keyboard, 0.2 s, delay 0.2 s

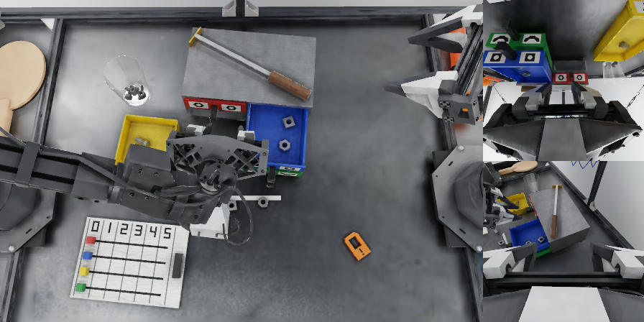R 220 423 267, -68 62 40, 50 -1 87, 76. L -33 568 225, 9 70 71, -99 1 11, 45. Camera 688, -1 96 29, 100 1 0

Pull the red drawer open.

L> a5 f6 w8
